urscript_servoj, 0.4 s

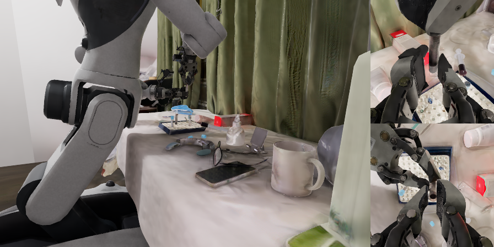R joints -35 -81 20 -97 -40 -12 83, 308 118 219, 1 39 -92, 100 -4 0, 10. L joints 111 -65 -68 -94 84 -11 35, 305 119 168, 80 -60 0, -60 -80 1, 11. Camera -143 -942 259, 38 90 -21, 92 -39 0
servoj([-0.6174, -1.4110, 0.3554, -1.6892, -0.7025, -0.2087, 1.4484]) # right
rq_move(233) # right
servoj([1.9343, -1.1332, -1.1948, -1.6332, 1.4742, -0.1872, 0.6101]) # left
rq_move(231) # left

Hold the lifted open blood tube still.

servoj([-0.6165, -1.4061, 0.3574, -1.6942, -0.7016, -0.2074, 1.4540]) # right
rq_move(192) # right
servoj([1.9337, -1.1324, -1.1970, -1.6323, 1.4731, -0.1902, 0.6105]) # left
rq_move(255) # left
